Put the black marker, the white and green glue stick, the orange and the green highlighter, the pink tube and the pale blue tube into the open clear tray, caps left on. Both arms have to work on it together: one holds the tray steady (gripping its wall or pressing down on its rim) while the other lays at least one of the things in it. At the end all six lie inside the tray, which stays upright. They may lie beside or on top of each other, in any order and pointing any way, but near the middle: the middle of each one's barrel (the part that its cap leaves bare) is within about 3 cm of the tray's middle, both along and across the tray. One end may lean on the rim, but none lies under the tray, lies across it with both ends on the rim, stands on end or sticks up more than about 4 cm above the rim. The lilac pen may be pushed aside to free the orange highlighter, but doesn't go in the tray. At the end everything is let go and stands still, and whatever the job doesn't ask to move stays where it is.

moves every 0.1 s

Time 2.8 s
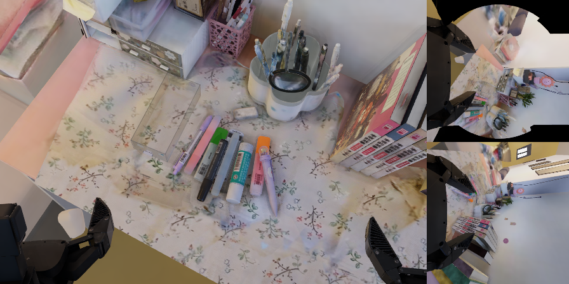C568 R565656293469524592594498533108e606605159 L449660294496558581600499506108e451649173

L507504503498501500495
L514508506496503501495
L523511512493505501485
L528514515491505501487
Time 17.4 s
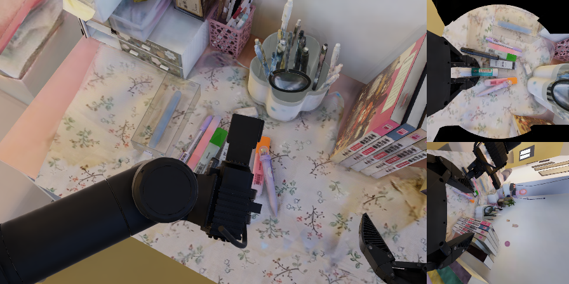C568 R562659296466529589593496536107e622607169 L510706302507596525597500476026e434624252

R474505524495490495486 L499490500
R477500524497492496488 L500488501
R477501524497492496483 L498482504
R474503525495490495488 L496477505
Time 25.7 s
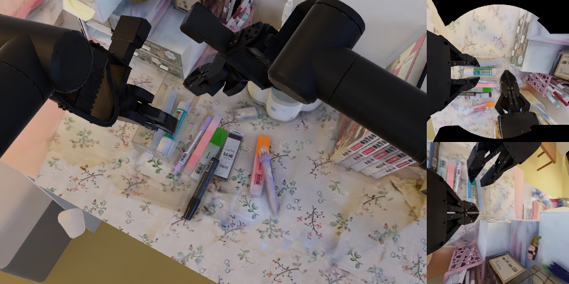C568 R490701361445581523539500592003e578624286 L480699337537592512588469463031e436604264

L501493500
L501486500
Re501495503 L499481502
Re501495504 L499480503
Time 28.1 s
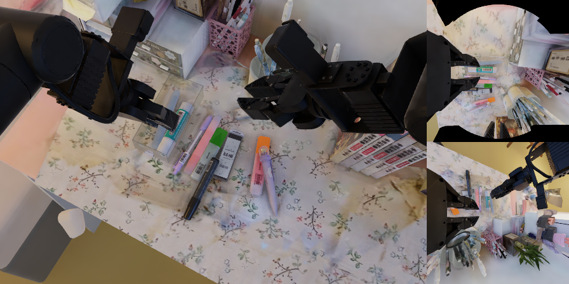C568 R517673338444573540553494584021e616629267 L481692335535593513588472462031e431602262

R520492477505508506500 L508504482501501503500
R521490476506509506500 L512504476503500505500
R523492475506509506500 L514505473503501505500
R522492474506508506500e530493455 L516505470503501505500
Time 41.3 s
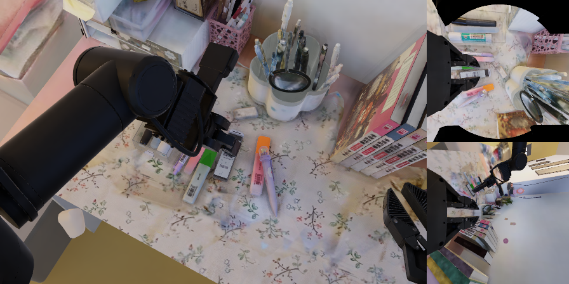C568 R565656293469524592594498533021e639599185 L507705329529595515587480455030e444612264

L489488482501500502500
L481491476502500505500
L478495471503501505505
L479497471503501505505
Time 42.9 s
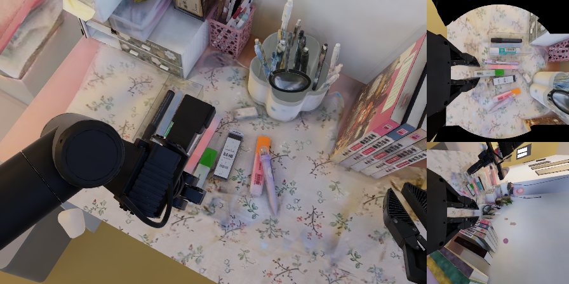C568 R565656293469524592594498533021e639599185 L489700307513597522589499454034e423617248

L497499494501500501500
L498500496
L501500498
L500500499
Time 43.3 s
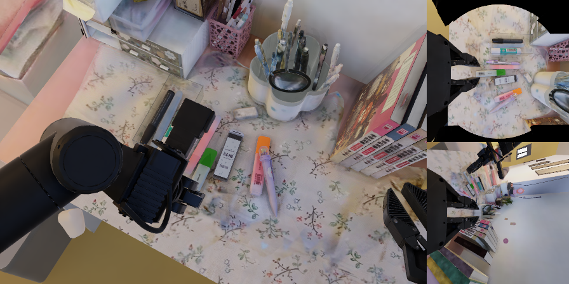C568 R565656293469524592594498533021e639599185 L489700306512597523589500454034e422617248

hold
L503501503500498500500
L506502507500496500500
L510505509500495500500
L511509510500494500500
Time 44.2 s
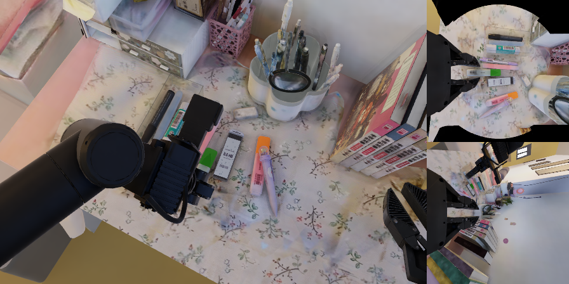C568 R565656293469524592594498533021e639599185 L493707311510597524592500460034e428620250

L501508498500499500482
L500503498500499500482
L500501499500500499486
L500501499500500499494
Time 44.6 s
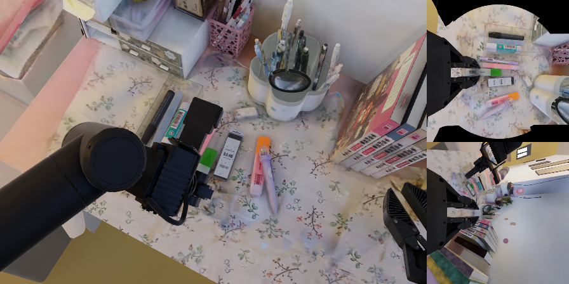C568 R565656293469524592594498533021e639599185 L493708310510596524592500460022e428621250

L500500499500500500495
L500500499500500500495
L500493499500500500505
L500485499
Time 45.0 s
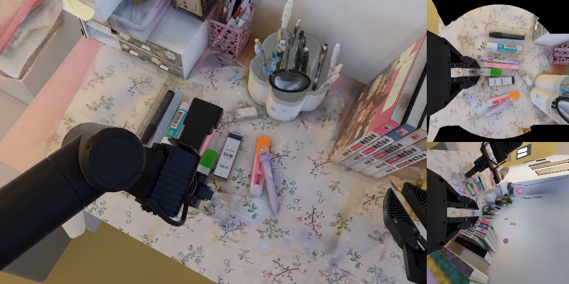C568 R565656293469524592594498533021e639599185 L493707310510597523592500460022e427620250

L498470504
L497460507
L491470520e500490507
L485484530e505491510
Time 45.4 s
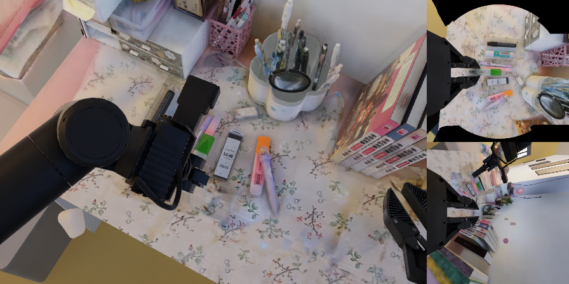C568 R565656293469524592594498533021e639599185 L491696314511597524591500459022e426616252

L483492531
L483494533500500500500
L482497534
L482497533
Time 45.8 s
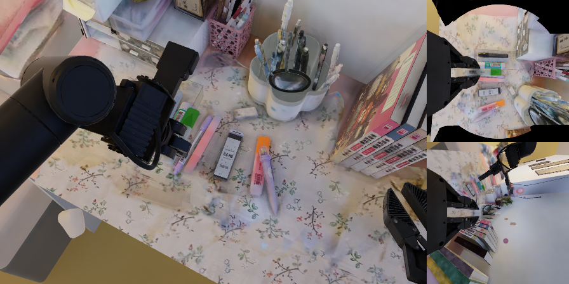C568 R565656293469524592594498533021e639599185 L484694326511597523591499459022e429612257

L489498519501500501500
L491499515
L492500516
L490499518
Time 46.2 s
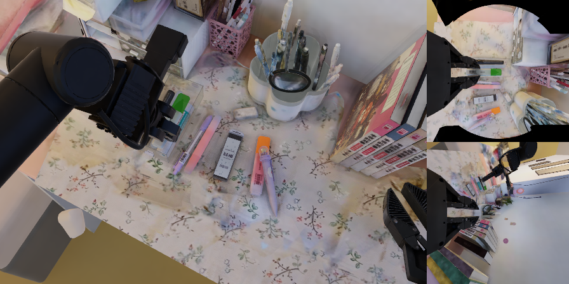C568 R565656293469524592594498533021e639599185 L480694333511597524591500459022e432609260

L492499514
L493499511
L496499507500501500500
L497499506
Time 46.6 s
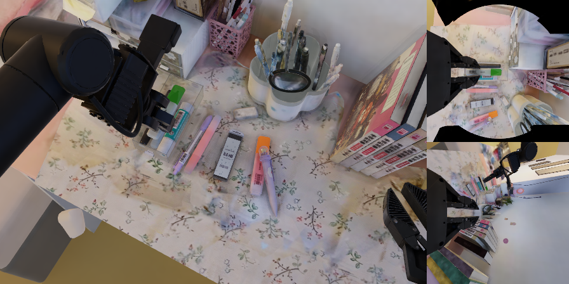C568 R565656293469524592594498533021e639599185 L477694337511597524591500458022e434606262

L496499506
L496499507e502491505
L496499507e502491505
L495499508
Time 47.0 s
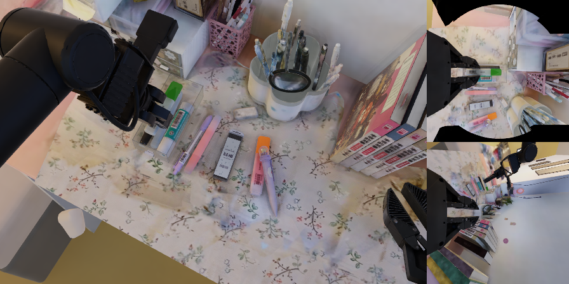C568 R565656293469524592594498533021e639599185 L476694339511597523591500458022e434604264

L496499506
L499499504
L500499502
hold
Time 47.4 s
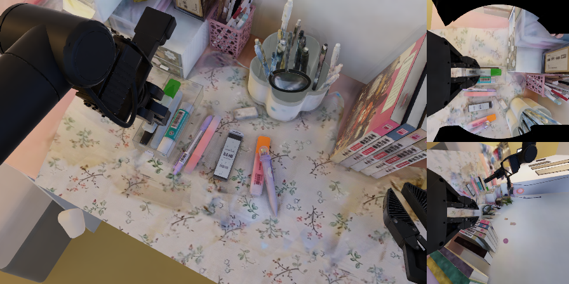C568 R565656293469524592594498533021e639599185 L475694340511597523591500458022e435603264

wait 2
L500503502
L500506502
L499509501
L500510499
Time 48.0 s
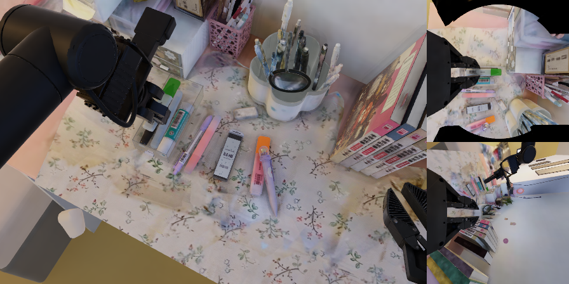C568 R565656293469524592594498533021e639599185 L475696341511596524591500458022e436604264

L500508498499500500514
L501504498499500500508
L500502499500500500505
hold
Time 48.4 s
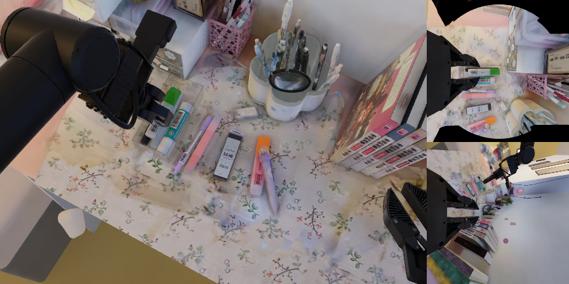C568 R565656293469524592595498533021e639599185 L475697341511597524591500458030e436604264

L501493498
L503485497
L514489489502501503500
L523496482504502506500
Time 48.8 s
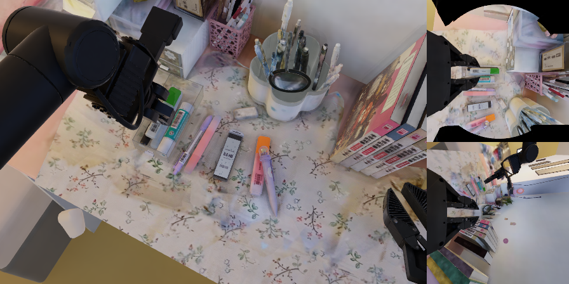C568 R565656293469524592595498533021e639599185 L478693339507596526591505458030e435604264

L526504477501503504500
L522506480501502504494
L519505484502501504494
L520505483501502502500
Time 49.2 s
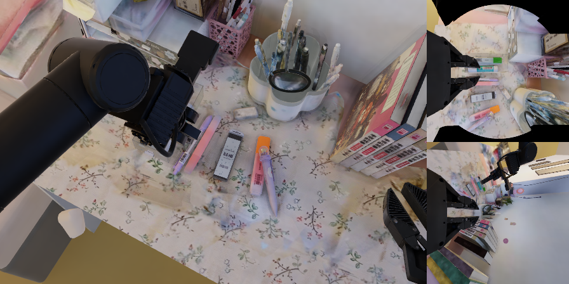C568 R565656293469524592595498533021e639599185 L486695332501596528589512456025e436609262

L515504487501501502500
L513503490501501502500
L510503493
L507503494
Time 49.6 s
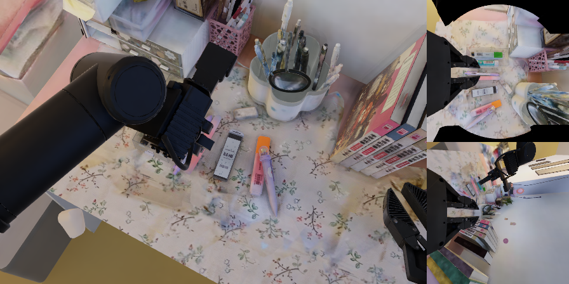C568 R565656293469524592595498533021e639599185 L490695329499595530588515455025e437612262

L506502494500500501500
L507502493501501501500
L507503493
L505503493500501501500
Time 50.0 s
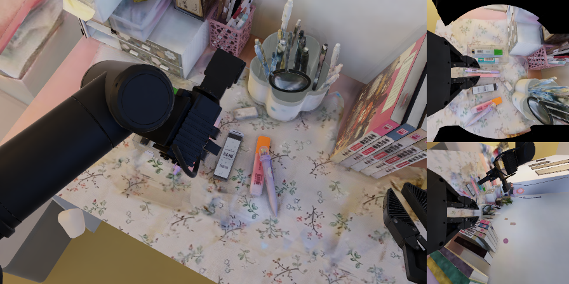C568 R565656293469524592595498533021e639599185 L493696327498595531588516455025e438613261

L504503494500500502500
L504502496
L503502497
L501501498
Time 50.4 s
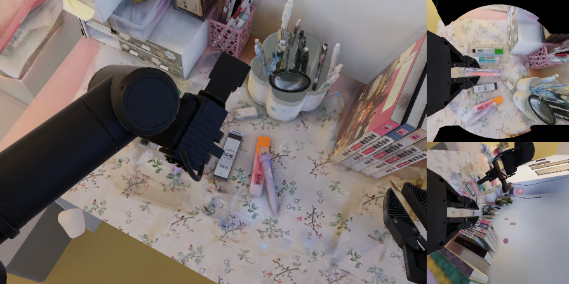C568 R565656293469524592595498533021e639599185 L494696326497595531588518455025e439614261

L501501498
hold
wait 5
L502506504
L504512507
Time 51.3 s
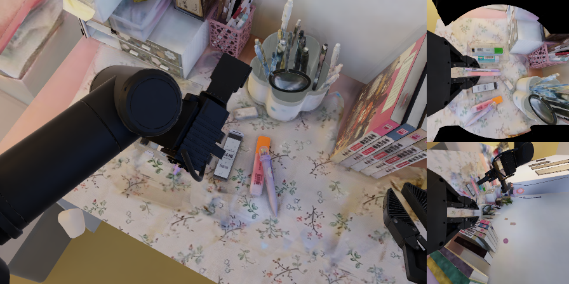C568 R565656293469524592595498533021e639599185 L494697327497595531587518455025e440614262

L504519506
L502522505
L501521502
L500518500
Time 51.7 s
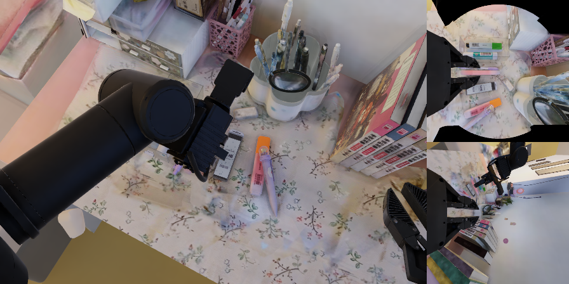C568 R565656293469524592595498533021e639599185 L496705329497595531587518455025e443616262

L499510499500500500484
L499504499500500500484
L499500500500500500489
L500500500500500500495
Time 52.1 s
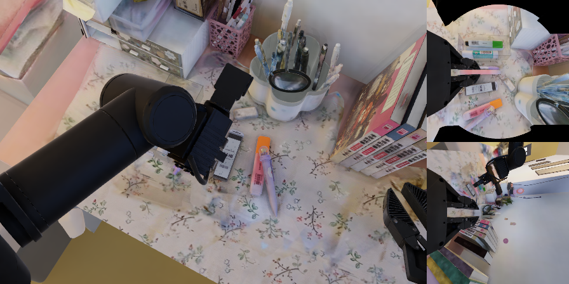C568 R565656293469524592595498533021e639599185 L495707329497595531588518455015e444617262

L500500500500500500494
L500500500500500500494
L500493500500500500504
L499486500
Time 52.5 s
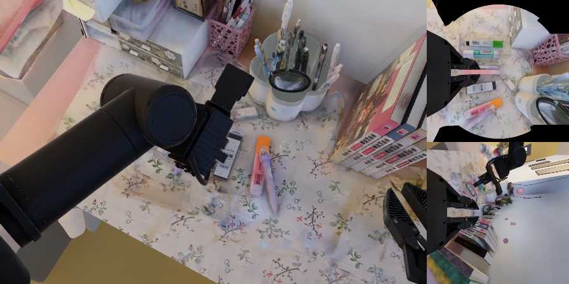C568 R565656293469524592595498533021e639599185 L496706328497595531587517455015e443616262

L499473502
L498463504
L489469513499499497500
L478481520498499494500
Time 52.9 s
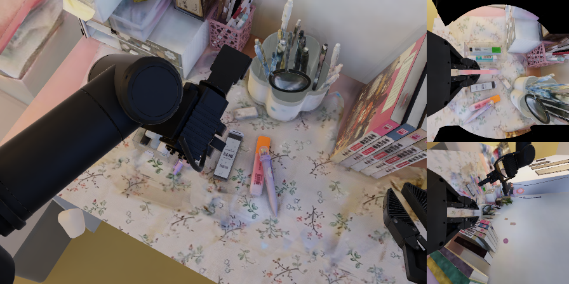C568 R565656293469524592595498533021e639599185 L494695329501596529588513454015e440612263

L474487521498498495500
L478492517498497496500
L483496515498498496500
L483498513499498497500
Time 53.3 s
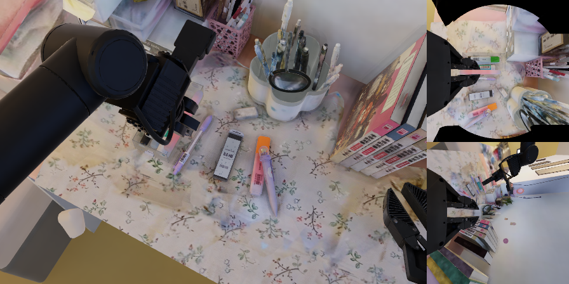C568 R565656293469524592595498533021e639599185 L486693335507596526590505456015e438607264

L486498511499499498500
L489499508499499498500
L492498506
L493499505
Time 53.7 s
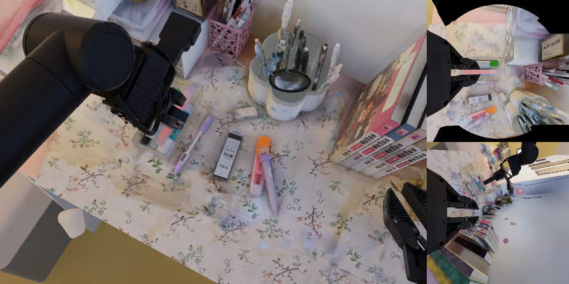C568 R565656293469524592595498533021e639599185 L483693338509597525590503457015e437605264

L493499505499499499500
L492499506e498490503
L492498507500499499500e498490503
L492498507
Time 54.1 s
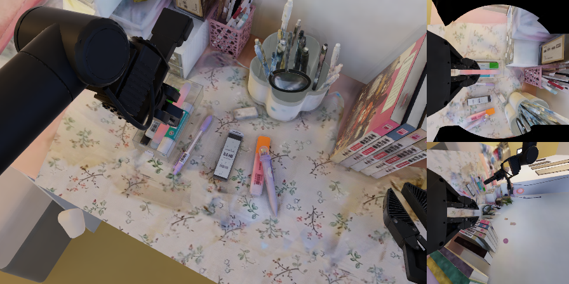C568 R565656293469524592595498533021e639599185 L481693339511597524591500458015e437603265

L493499505
L497499502
L498498502
L498498502
L499498502
L499498501
L498498501
L498498502
L499498502
L499498502
L499499502
L499499502
L499498501
L500503502
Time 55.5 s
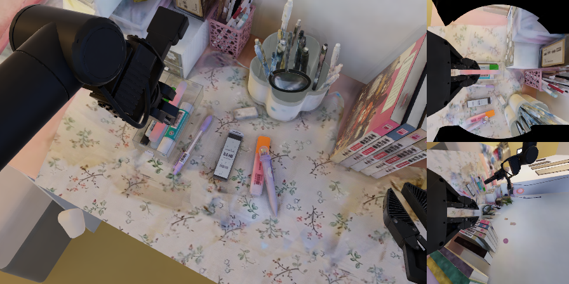C568 R565656293469524592595498533021e639599185 L480693340510597524591501458015e437603265

L500508502
L500511501
L500513500
L500508500499500499514
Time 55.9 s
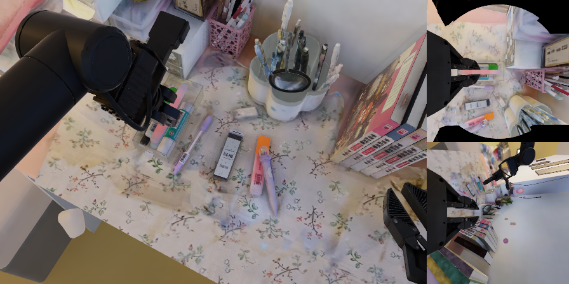C568 R565656293469524592595498533021e639599185 L480697340511596524591500458016e438604265

L500503499499500499507
hold
hold
L499492500
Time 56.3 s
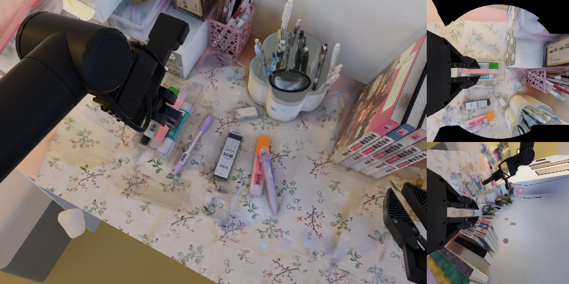C568 R565656293469524592595498533021e639599185 L480698340511597523591500458022e438604265

L500485499
L511486491501498500500
L521491481501496500500
L518498482
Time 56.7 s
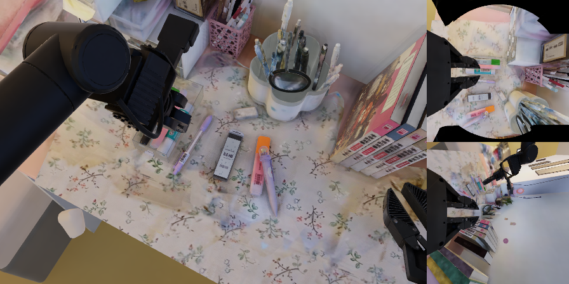C568 R565656293469524592595498533021e639599185 L485693335510597524592501461022e436606263

L517502483499498499500
L520502480500495500500
L526504474500496499500
L525504473499496499506
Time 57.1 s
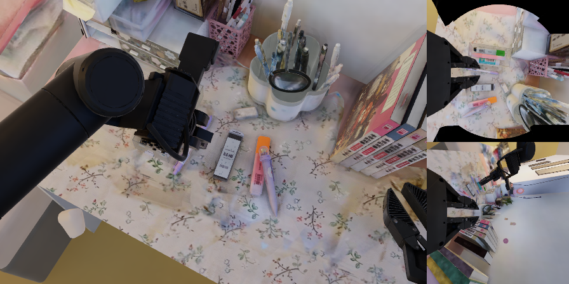C568 R565656293469524592595498533021e639599185 L493694327508597525594501467023e435612260

L525503474499496499506
L525503475500497499505
L525504474500496500500e504521489
L525504473500496500500e506521489
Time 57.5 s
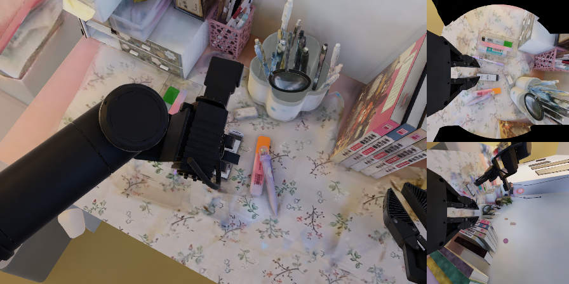C568 R565656293469524592595498533021e639599185 L503695318506596526596502473027e436619257

L527504474499497498500
L516501485
L512501488500498500500
L512501488
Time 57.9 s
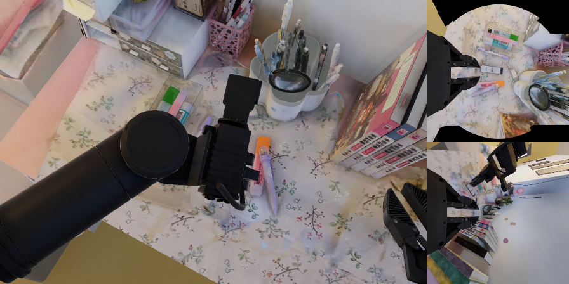C568 R565656293469524592595498533021e639599185 L509695311505596526597501477028e437623255

L516502485499499499500e502501500
L512502488499498499500e500497502
L508500493
L504499496
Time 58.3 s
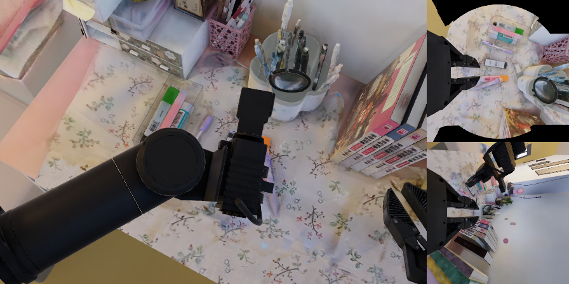C568 R565656293469524592595498533021e639599185 L513696307506597525598500479028e438624255

L504499496501499500505
L505500495501499500505
L506502494e499492505
L505501495e499489508
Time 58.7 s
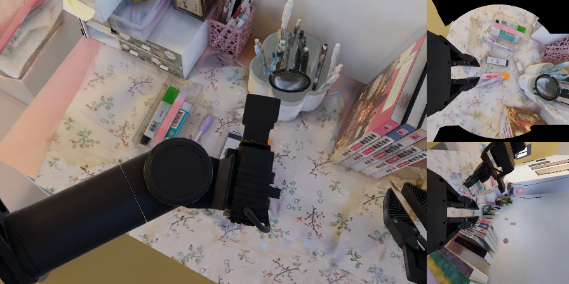C568 R565656293469524592595498533021e639599185 L516697305506597525598500480032e438623255

L503499497500500501500
L502499498
L502499499
hold
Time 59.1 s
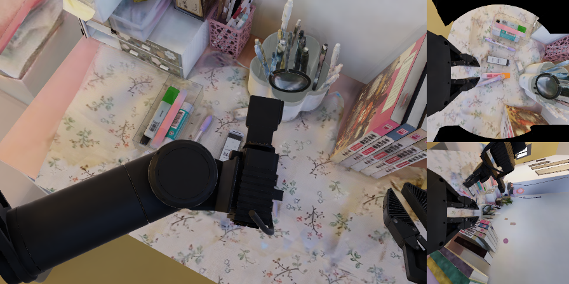C568 R565656293469524592595498533021e639599185 L516696304505597525598500481032e438622256

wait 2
L500506498
L499512496
L499518494
L497522496
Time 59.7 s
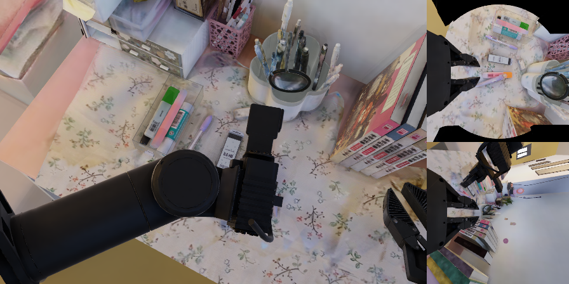C568 R565656293469524592595498533021e639599185 L517701303505596526598500480032e439624255

L497523497
L498522498e502501500
L507514501e508500504
L513506505
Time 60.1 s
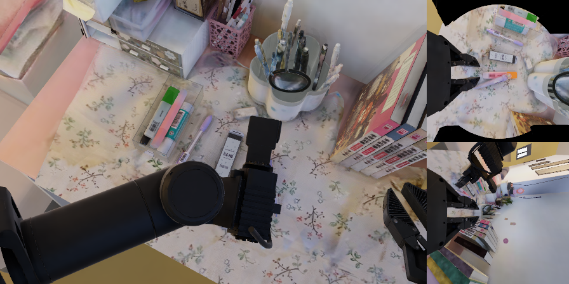C568 R565656293469524592595498533021e639599185 L518708302505597525598500480032e441625255

L513501513
L507501519
L503499523
L504498522
